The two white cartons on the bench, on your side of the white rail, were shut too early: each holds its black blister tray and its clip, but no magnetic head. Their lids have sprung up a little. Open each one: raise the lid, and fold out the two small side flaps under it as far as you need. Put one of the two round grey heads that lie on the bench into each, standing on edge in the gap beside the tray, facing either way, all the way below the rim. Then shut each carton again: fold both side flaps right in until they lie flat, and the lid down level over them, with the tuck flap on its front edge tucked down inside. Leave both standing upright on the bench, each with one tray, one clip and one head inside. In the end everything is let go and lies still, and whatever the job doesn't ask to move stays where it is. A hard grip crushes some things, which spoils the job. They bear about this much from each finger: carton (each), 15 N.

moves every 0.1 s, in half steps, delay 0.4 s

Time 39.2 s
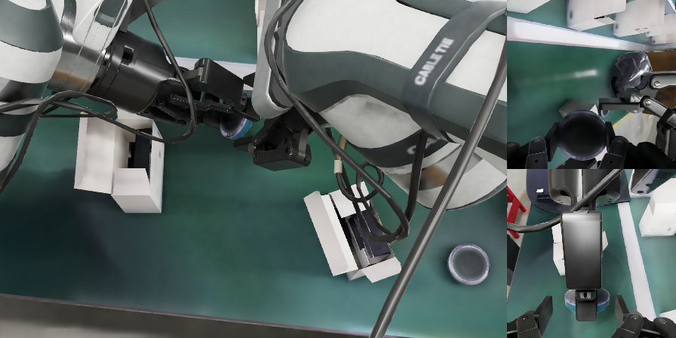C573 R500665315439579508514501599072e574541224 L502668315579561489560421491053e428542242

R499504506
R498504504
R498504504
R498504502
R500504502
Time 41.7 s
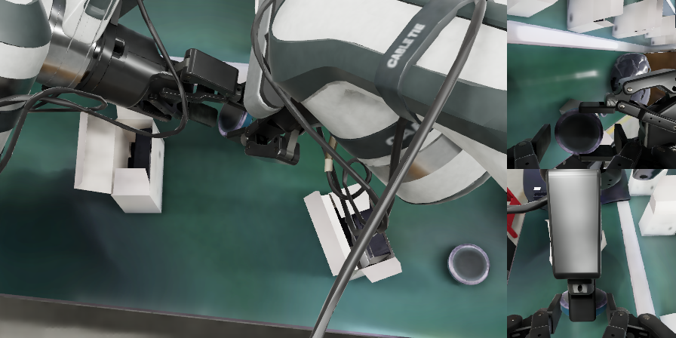C573 R499667316439579508514500599052e571541226 L498664317578561490561421491073e429542238

R536502484482550500490 L469484495
R536496476480552500490 L479492494
R535490472480554502490 L485498494
R535486470480554502490 L487498495
R539486470480554502490 L487498495
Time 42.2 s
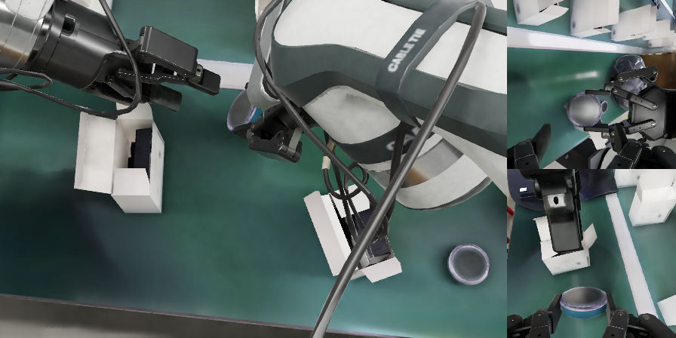C573 R503669317443581514530505595052e571541225 L490658318578562491561421491073e430542231

R539486468482554502490 L490498499
R539488468482554502490 L494498501
R538488466482552500490
R538490466482552500490
R538490466482552500490
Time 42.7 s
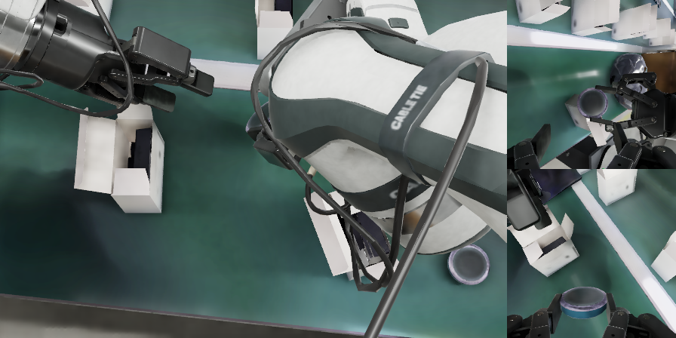C573 R508669315449583522560516578052e574541221 L488657317578562489561421491073e430542230

R538490466482554500490
R540492463482554500490
R540492463482554500490
R540494463484554498490
R540494463484554498490
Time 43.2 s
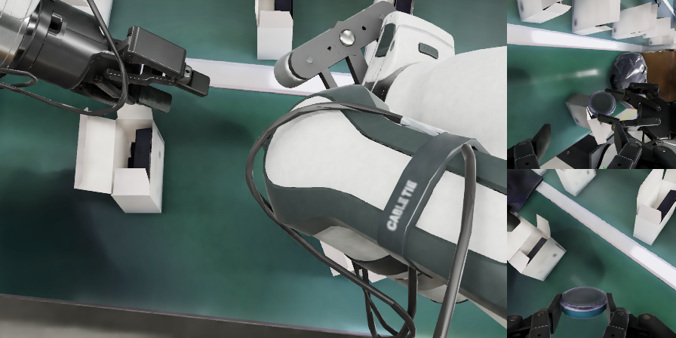C573 R513669312457586527580522555052e576541215 L488657317578562489561421491073e430542230

R540496461482554498490
R540500459482554498490
R541502455480554498490
R541502455479554496490
R541504455477554496490e464520413
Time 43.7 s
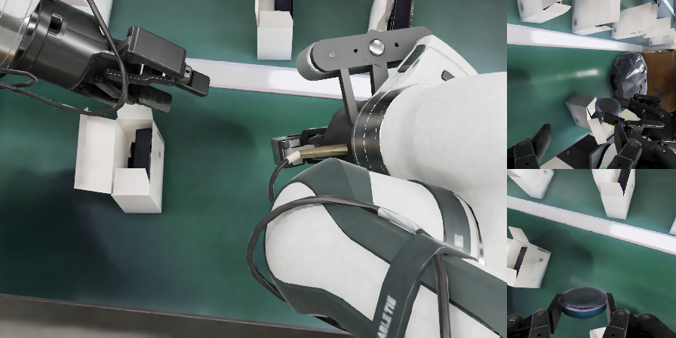C573 R518669308468590530594526520052e573541206 L488657317578562489561421491073e430542230

R541504455477554496490
R543506455479554494490
R543508455479556494490
R543510455479556492490
R545512455479556492490
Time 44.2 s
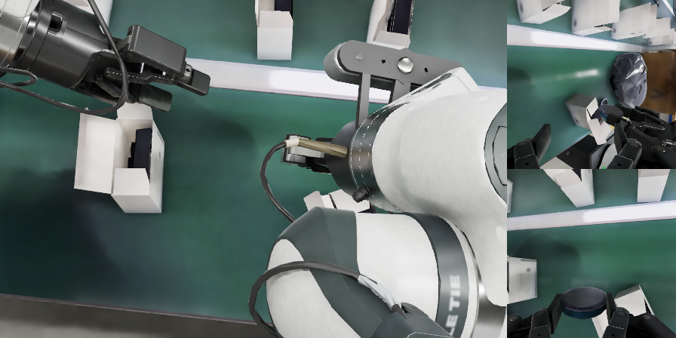C573 R522670303477593528595527486052e568543197 L488657317578562489561421491073e430542231

R546514457479556492490
R546514457479556490490
R544516459477556490490
R544516459477556490490
R540518461477556490490e457518471
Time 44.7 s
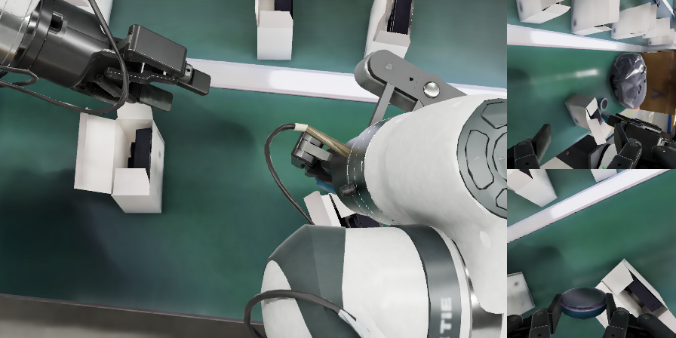C573 R526672298485596522585524453052e563545189 L488657317578561489561421491073e430541231

R536518462479556490490e455518477
R532518464479554490490
R527516467481550492490
R523514471483544494490
R520508478487530495490
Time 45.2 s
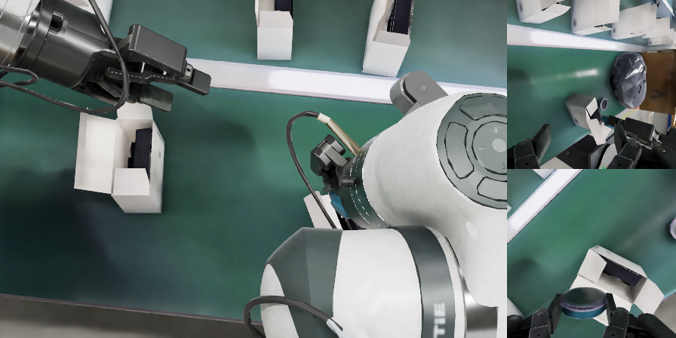C573 R531676292493599513565515426052e558547187 L488657317578561489561421491073e430541231

R516508480487528495490
R516508478487528495490
R514512476485530496490
R514514476483532496490
R510512479486524498490
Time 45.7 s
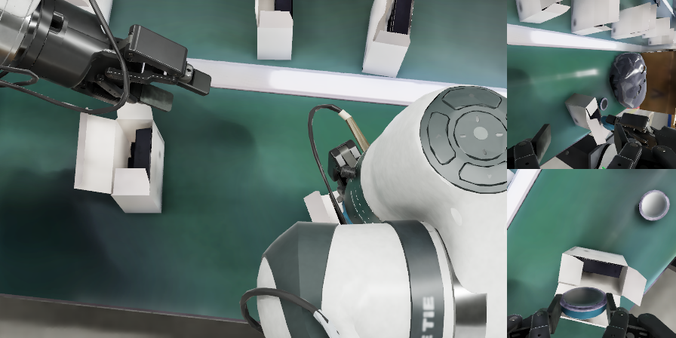C573 R533678289497600508548508412052e554547187 L488657317578561489561421491073e430541231

R508508483490516497490e476506503
R504506485492510497490e480506500
R503504488492508497490
R505502487492508497490
R505502487492508499490
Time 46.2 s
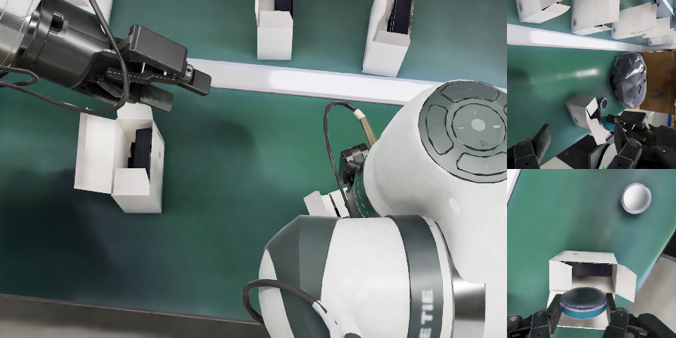C573 R535680287498600504536504407052e552547188 L488657317578561489561421491073e430541231

R505500489494506499490
R503500494
R502498498
hold
hold
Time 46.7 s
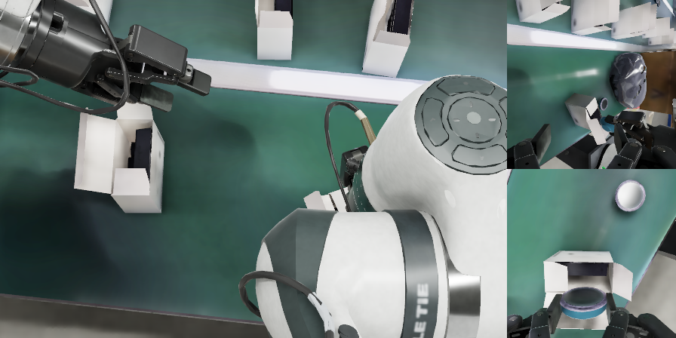C573 R535681286499600501533501406052e551548188 L488657317578561489561421491073e430541231

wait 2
R502508500
R502518502
R502528502
R502534504
R503538506
R501540506
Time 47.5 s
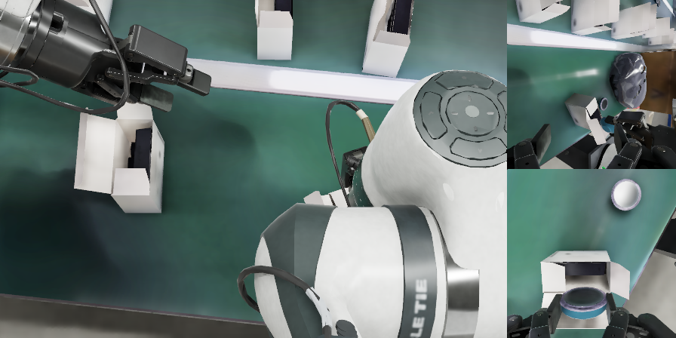C573 R535681286499600500533500405052e550548189 L488657317578561489561421491073e430541231

R503538506
R503534506
R503532506e500490540
R503530506e498492536
R503528506
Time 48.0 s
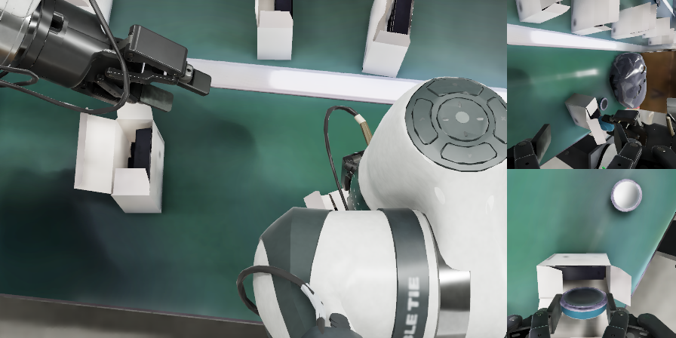C573 R536684286500600499533499405052e549547192 L488657317578561489561421491073e430541231

R501526506
R500526504
R500526502
R500526502
R500526500
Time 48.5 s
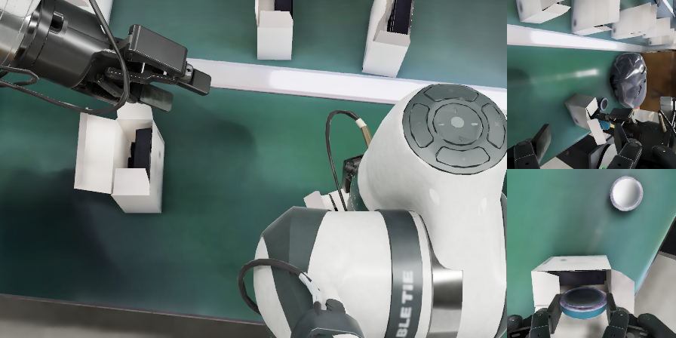C573 R536688286500600499531499405052e548546196 L488657317578561489561421491073e430541231

R500522502
R500518502
R500514502
R500512504
R500512504
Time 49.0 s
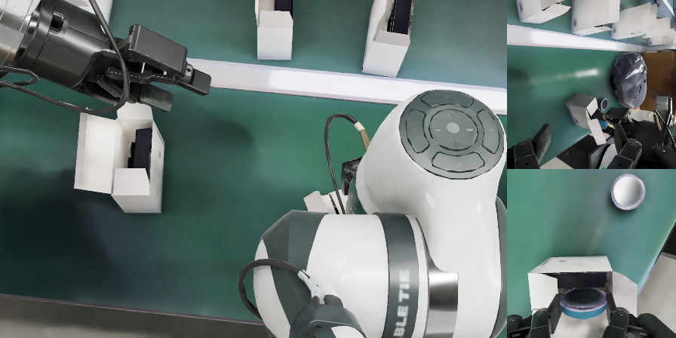C573 R536690286500600499531499405052e549545199 L488657317578561489561421491073e430541231

R500512504
R500512502
R500508500
R500504500
hold
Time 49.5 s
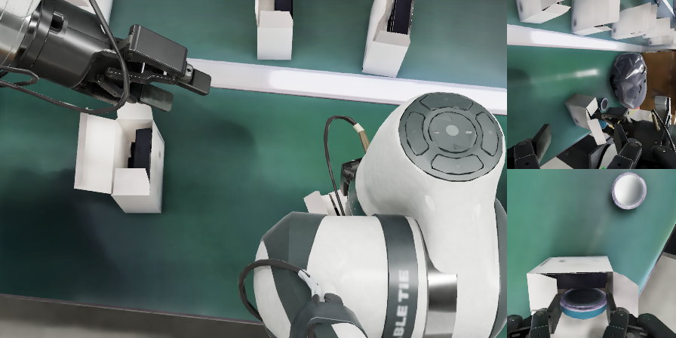C573 R536691286500600500531500405052e549545200 L488657317578561489561421491073e430541231

hold
hold
hold
R500498500502500498514
R500498500502500498510
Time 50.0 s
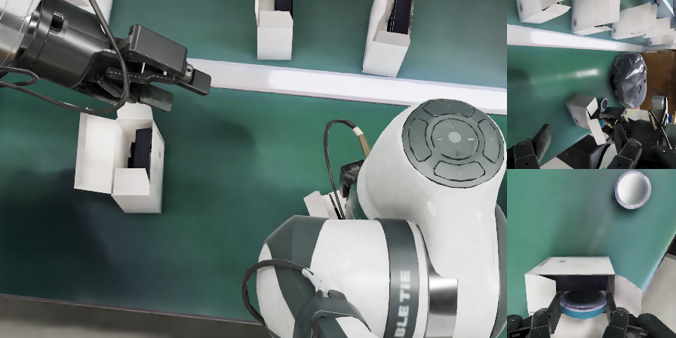C573 R536692286499600500533500406052e550544203 L488657317578561489561421491073e430541231

R500484504502500498510
R499470506
R498438504
R498408500
R515404494498484500500
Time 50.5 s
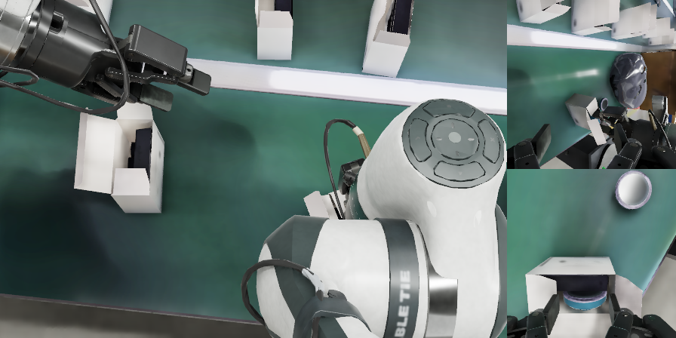C573 R536692286499600500533500406062e550545201 L488657317578562489561421491073e430541231

R535410488496466500500
R560430479496454500500
R574446474492448501500e505526431
R585464467492446501500
R591476464490444501500
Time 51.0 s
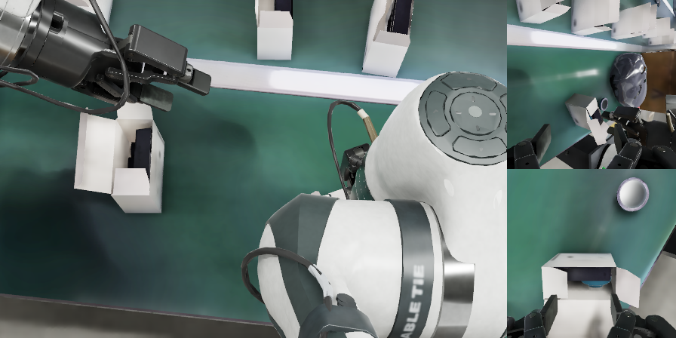C573 R536681288497600500538501407062e549547191 L488657317578562489561421491073e430541231

R597490463490444499500
R599502463490444499500
R597518463490444501500
R593530464488444501500
R585548467488446501500
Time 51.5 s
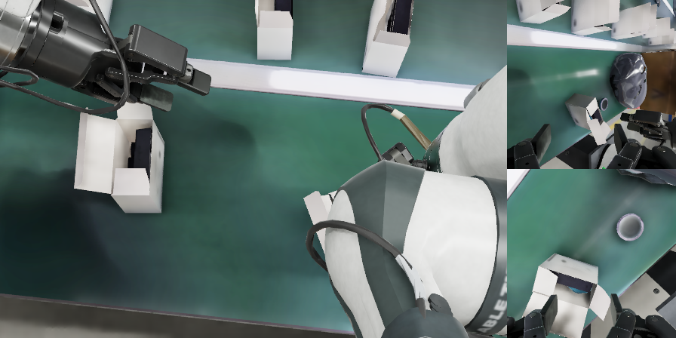C573 R549674285494600496566501425062e551549183 L488657317578562489561421491073e430541231

R578564473488446501500
R556554482490460501500
R547566487490462501500
R539574490490462501500
R535576492490464501500
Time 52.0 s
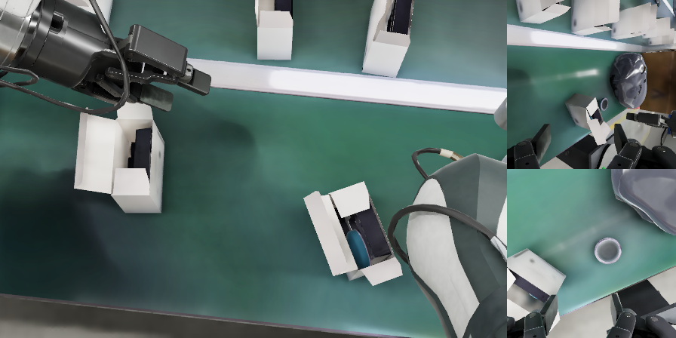C573 R564678280495599491586500449062e553548186 L488657317578562489561421491073e430541231

R527576491490470503500
R519570494492474503500
R514560496492478503500
R512552497494482501500
R510542499494486501500
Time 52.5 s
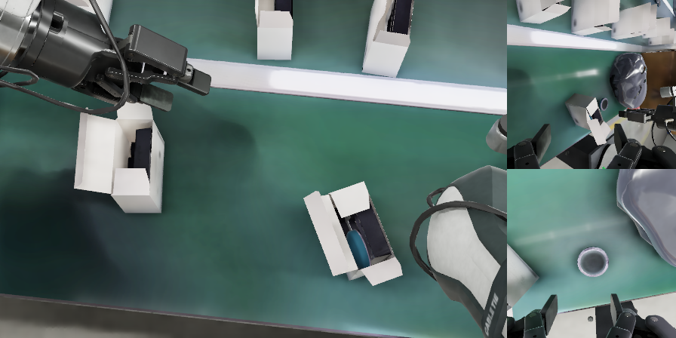C573 R571690278497599486596499473062e558543202 L488657317578562489561421491073e430541231

R508534503496488500500
R507528505496490500500
R507526505496490500500
R507524505496490500500
R505524506496490500500
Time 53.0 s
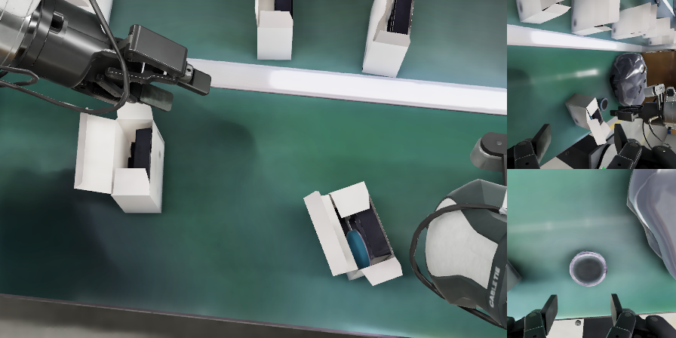C573 R573699276497599484599500483062e563541215 L488657317578562489561421491073e430541231

R505518506498492500500
R503514506
R503508506
R504506504
R504504504
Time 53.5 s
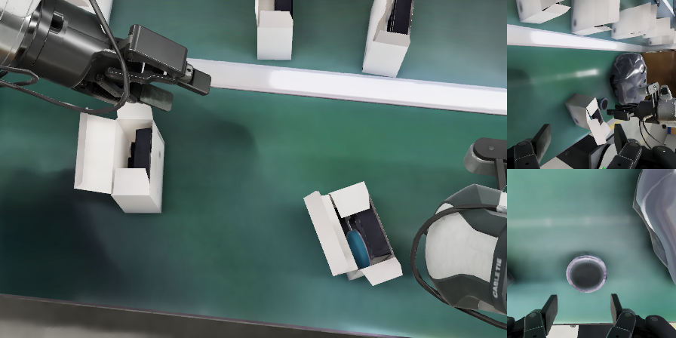C573 R573703276497598483599501487062e566541222 L488657317578562489561421491073e430541231

R504504504
R504504504
R502502504
hold
hold
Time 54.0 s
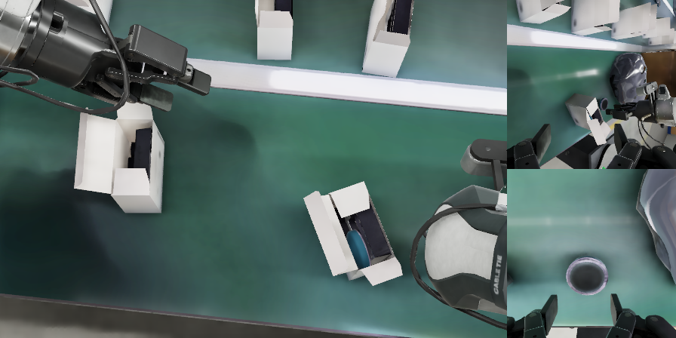C573 R574704277497598482599501489062e567541224 L488657317578562489561421491073e430541231

hold
hold
hold
hold
R501510506500502498510
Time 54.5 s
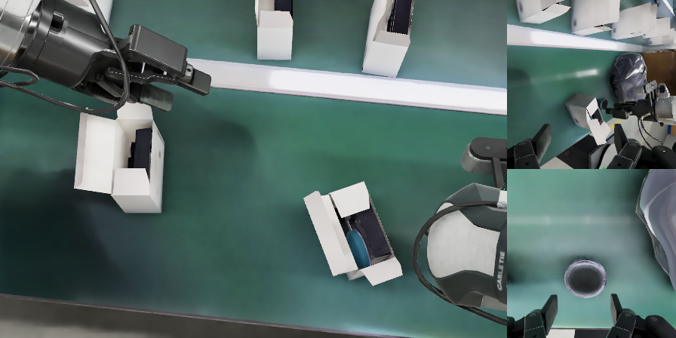C573 R574704277497598482599501490062e567541225 L488657317578562489561421491073e430541231

R504522514500502498510
R502532516500502500508
R499538512
R497538510
R497534506
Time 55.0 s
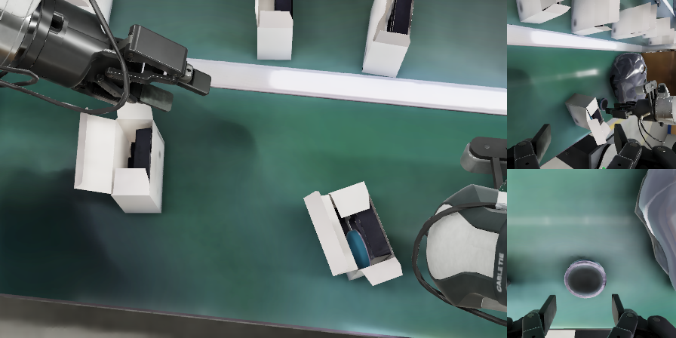C573 R574704278499598482599499489073e568542227 L488657317578562489561421491073e430541231

R496530504
R498526504
R500520502
R502518502
R502518502
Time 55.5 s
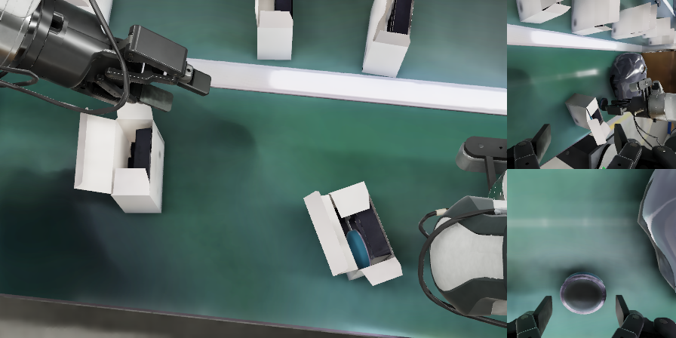C573 R574710279499598482599499489073e573543235 L488657317578562489561421491073e430541231

R504514502
R504510500
R502506500
R504504500
R504502500
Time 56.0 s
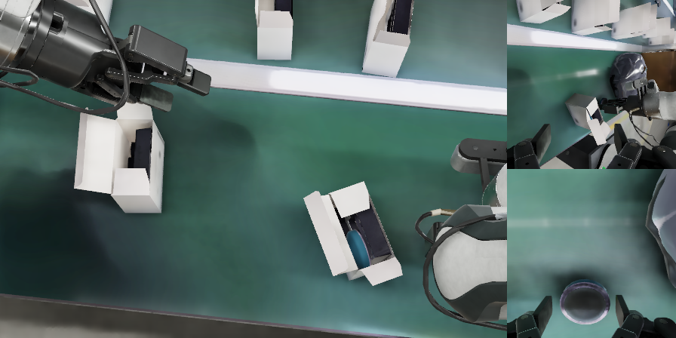C573 R574713280498598482599500489073e576545240 L488657317578562489561421491073e430541231

R504502500
hold
hold
hold
R498500500500498500460
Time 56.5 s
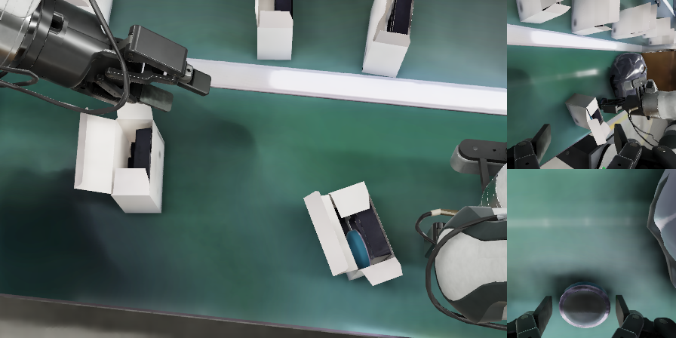C573 R574714280498598482599500488073e577545241 L488657317578562489561421491073e430541231

R498500500500498500460
R498500500500498500460 L500500498510508499500
R500500500500500500460 L500500498522518500500
R502500500500500500460 L500500498532528501500
R502500500500500500460 L498500498536532500500
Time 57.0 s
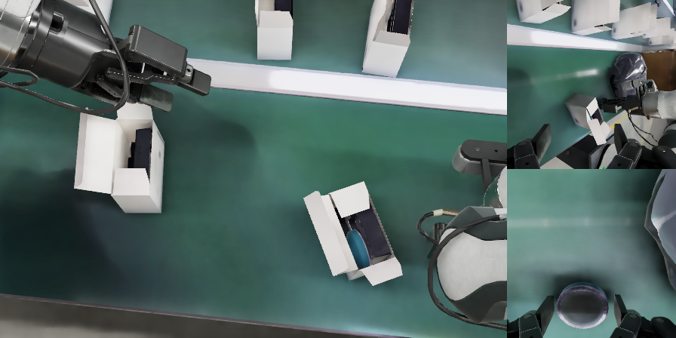C573 R574714280498598482599500488059e577546241 L488657317578562489561421491073e430542231

R498470502500500504460 L498500498536532500500
R494440503501500510490 L498498498532530501500
R492410503500498514490 L498498500530528501500
R490390505502496514490 L500498500530526501500
R487380505504496514490 L500498500530526501500
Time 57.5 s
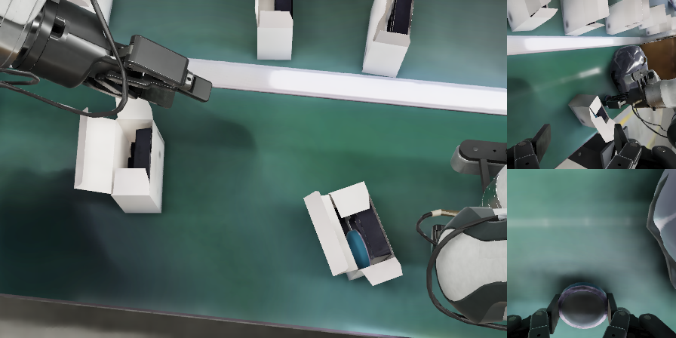C573 R574714280497598482599501488054e576545239 L488657317577563488558424471073e430542230

R476378505504496514490 L502498500528526501500
R460384506504496516490 L500500498528526501500
R451390509504496520490 L500500498528526501500
R443396514504496522490 L500502498528526501500
R435406517505498524490 L502502496528526501500
